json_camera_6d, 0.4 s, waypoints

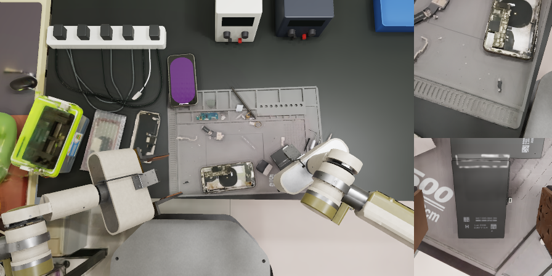R 216 79 760, 2 14 99, 82 -56 7, 61. L -87 85 675, 62 -9 78, 34 93 -16, 84. Camera 811, -1 -14 -99
{"right": {"position": [0.216, 0.079, 0.760], "rotation": [-0.566, -0.814, 0.127, 0.824, -0.563, 0.067], "gripper": 0.061}, "left": {"position": [-0.087, 0.085, 0.675], "rotation": [0.710, -0.366, -0.601, 0.341, 0.926, -0.161], "gripper": 0.084}}

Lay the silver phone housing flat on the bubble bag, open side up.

{"right": {"position": [0.258, 0.072, 0.683], "rotation": [-0.559, -0.820, 0.125, 0.829, -0.555, 0.064], "gripper": 0.084}, "left": {"position": [-0.024, 0.104, 0.731], "rotation": [0.696, -0.184, -0.694, 0.119, 0.983, -0.142], "gripper": 0.084}}
